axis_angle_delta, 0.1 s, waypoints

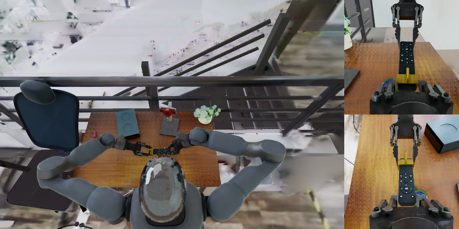R 366 4 137, 5 57 -82, 100 -9 0, 37. L 375 114 103, -8 -89 -45, -100 9 0, 44. Camera -94 -32 1268, 55 1 -84, -1 -100 -1

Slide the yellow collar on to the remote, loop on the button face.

right position: 0.0 -0.1 -0.1; rotation: 0.07 -0.74 -0.67 0.8; gripper: 0.0
left position: -0.2 -1.2 0.5; rotation: -0.82 -0.30 -0.49 0.5; gripper: 0.0
